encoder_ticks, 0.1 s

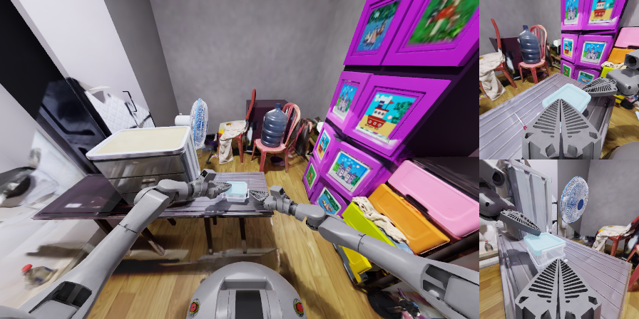R joints -41 -48 -45 -90 38 9 17, 562 -35 52, 63 73 -28, 76 -65 0, 0. L joints 51 35 9 -113 -17 38 -36, 570 87 100, 57 -64 -52, -75 -67 -1, 0. Base. Camera 46 27 658, 81 0 -58, 0 -100 -1
1579,1499,1535,1026,2484,2148,2238,0,2634,2448,2152,766,1856,2485,1642,0,0,0,2048

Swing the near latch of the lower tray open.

1580,1500,1531,1030,2480,2140,2234,0,2631,2449,2155,769,1855,2491,1639,0,0,0,2048
